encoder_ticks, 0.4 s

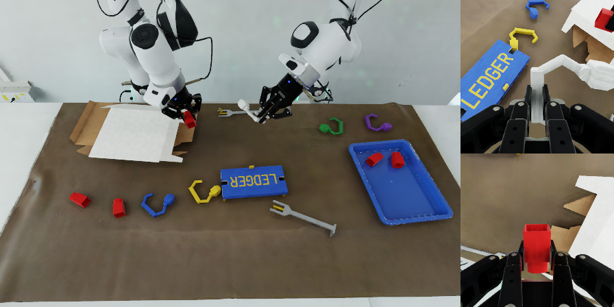R joints 8 -15 16 -131 20 114 4, 393 -158 175, -11 21 -97, 19 -95 -23, 32. L joints -35 -23 -4 -146 -58 155 64, 430 83 215, 32 -63 -71, -82 -56 13, 14. Camera 1041 -46 876, -58 3 -82, 2 100 2
2136,1874,2229,553,2273,3349,2098,32,1648,1784,1998,381,1392,3810,2776,14

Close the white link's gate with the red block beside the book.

2154,1818,2191,569,2398,3250,1992,0,1649,1792,1989,385,1385,3819,2775,0
